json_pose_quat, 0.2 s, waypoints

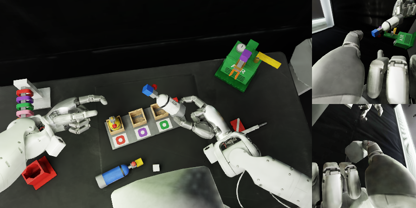R 415 -90 199, 35 93 -12, -88 37 28, 40, tips -55 -70 201, -52 -120 200, -27 -76 100, -7 -79 93, 14 -82 85. L 448 141 250, -27 -93 25, 61 -37 -71, 57, tips -52 63 198, -51 130 199, -26 77 98, -6 78 94, 16 80 88. Camera 170 25 1028, 32 -6 -94, -18 -98 0
{"right": {"position": [0.415, -0.090, 0.199], "rotation": [0.483, -0.333, 0.672, 0.452], "gripper": 0.040, "thumb": [-0.055, -0.070, 0.201], "index": [-0.052, -0.120, 0.200], "middle": [-0.027, -0.076, 0.100], "ring": [-0.007, -0.079, 0.093], "little": [0.014, -0.082, 0.085]}, "left": {"position": [0.448, 0.141, 0.250], "rotation": [0.183, 0.305, 0.531, -0.769], "gripper": 0.057, "thumb": [-0.052, 0.063, 0.198], "index": [-0.051, 0.130, 0.199], "middle": [-0.026, 0.077, 0.098], "ring": [-0.006, 0.078, 0.094], "little": [0.016, 0.080, 0.088]}}

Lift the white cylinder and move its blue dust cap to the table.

{"right": {"gripper": 0.000}, "left": {"position": [0.478, 0.054, 0.266], "rotation": [0.249, 0.495, 0.525, -0.646], "gripper": 0.059, "index": [-0.051, 0.129, 0.199]}}
